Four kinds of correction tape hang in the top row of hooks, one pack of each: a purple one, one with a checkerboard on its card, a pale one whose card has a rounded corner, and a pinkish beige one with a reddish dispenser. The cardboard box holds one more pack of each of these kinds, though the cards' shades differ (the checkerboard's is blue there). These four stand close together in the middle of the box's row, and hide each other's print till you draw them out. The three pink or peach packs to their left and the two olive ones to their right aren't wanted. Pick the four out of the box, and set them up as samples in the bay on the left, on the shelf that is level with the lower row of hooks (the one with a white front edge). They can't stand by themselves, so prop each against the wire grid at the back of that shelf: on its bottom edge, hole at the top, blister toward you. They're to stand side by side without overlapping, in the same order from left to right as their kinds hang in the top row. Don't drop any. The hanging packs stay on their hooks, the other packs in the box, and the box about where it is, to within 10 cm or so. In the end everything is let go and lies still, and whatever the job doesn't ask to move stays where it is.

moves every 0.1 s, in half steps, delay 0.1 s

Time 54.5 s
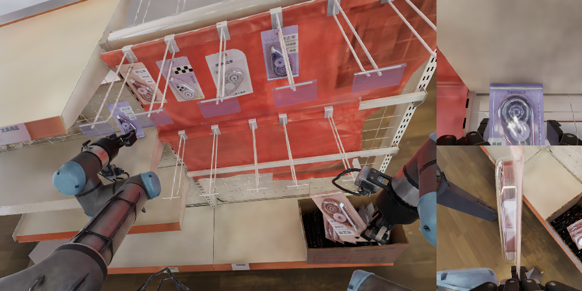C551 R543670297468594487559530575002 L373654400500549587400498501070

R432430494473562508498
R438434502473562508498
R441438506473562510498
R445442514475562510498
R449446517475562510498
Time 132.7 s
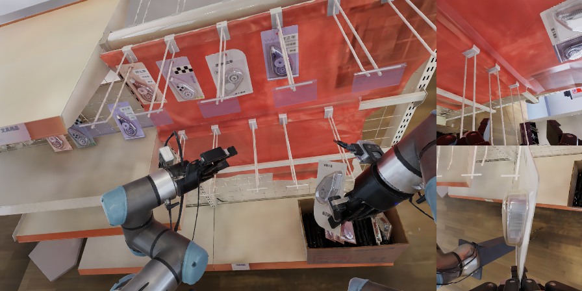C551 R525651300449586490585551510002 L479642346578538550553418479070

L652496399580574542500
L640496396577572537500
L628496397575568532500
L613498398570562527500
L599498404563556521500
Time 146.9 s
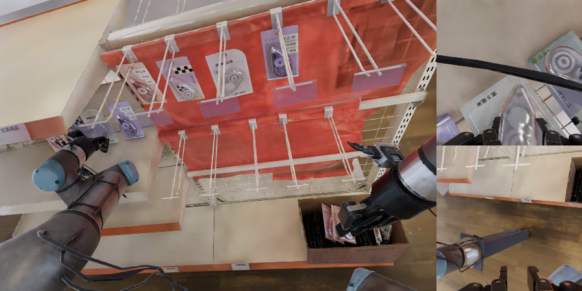C551 R529644293450586490585551510026 L344654407490546588418445519044

L501516515
L502512511
L500508508
L501504504500500500526
L501502502500500500526
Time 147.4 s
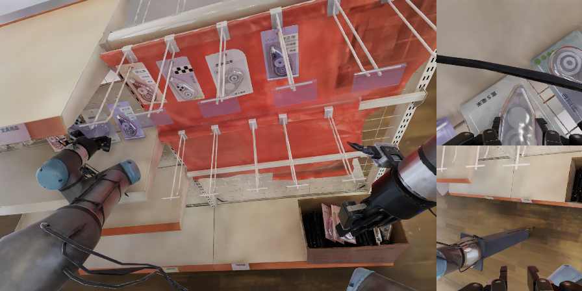C551 R529644293450586490585551510026 L344656409490546588418445519044

L500500500500500500526
L500500500500500500526
L501494494500500500520
L500490490
L500486484
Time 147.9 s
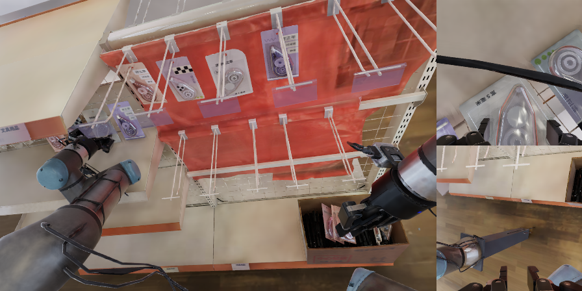C551 R529644293450586490585551510026 L344656409490546588418445519070

L501480480
L498460456
L499442436
L497426417
L498414405
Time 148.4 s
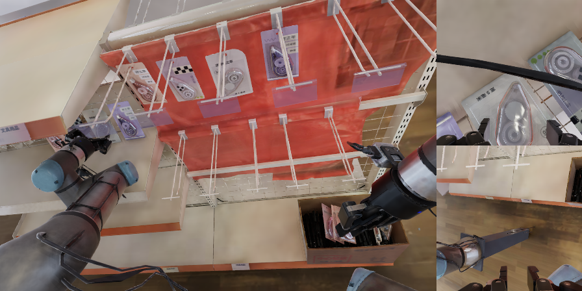C551 R529644293450586490585551510026 L345653405490546588418446519070

L498410399
L499408395
L499428418
L499450442
L500470465
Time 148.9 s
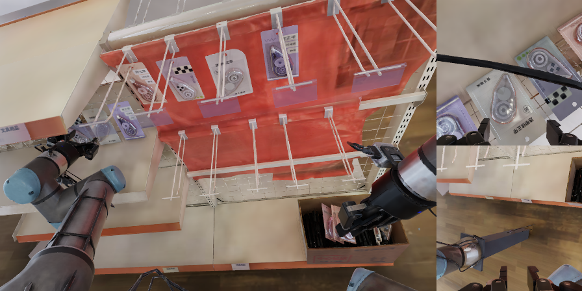C551 R529644293450586490585551510026 L344640390490546588418446519070

L500484482
L501490488
L500494492
L499496494
L499498498
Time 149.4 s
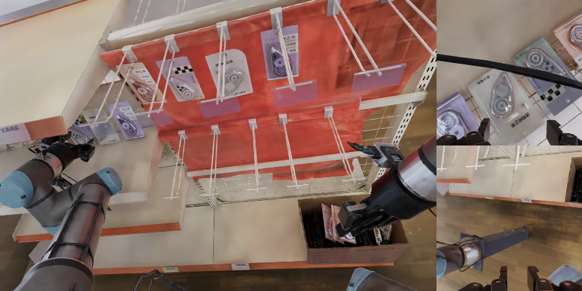C551 R529644293450586490585551510026 L344638388490546588418445519070

L500498500
hold
hold
hold
hold
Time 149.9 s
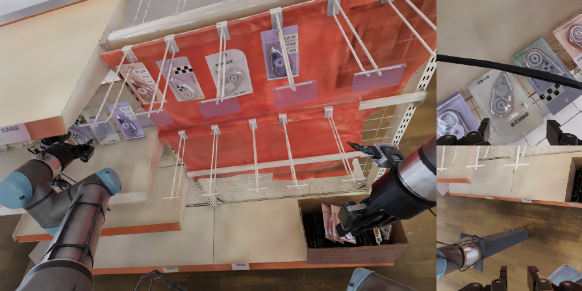C551 R529644293450586490585551510026 L344637387490546588418445519070

hold
hold
hold
hold
hold
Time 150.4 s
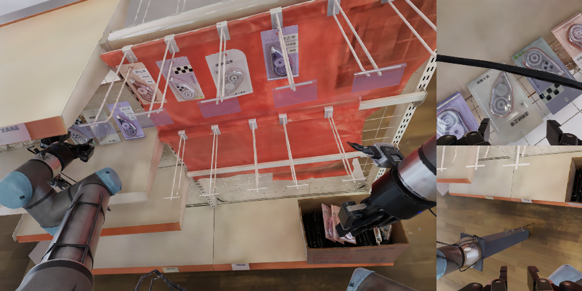C551 R529644293450586490585551510026 L344637388490546588418445519070

hold
hold
hold
hold
